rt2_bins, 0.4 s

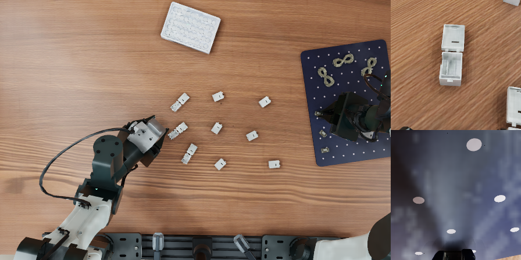R 339 -297 20, 8 42 -90, -96 28 5, 10. L 302 116 42, 61 -54 -57, -66 -75 0, 33. Camera 294 17 894, 0 1 -100, 2 -100 -1

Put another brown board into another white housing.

0 129 189 138 127 131 180 239 128 128 128 128 128 128 166
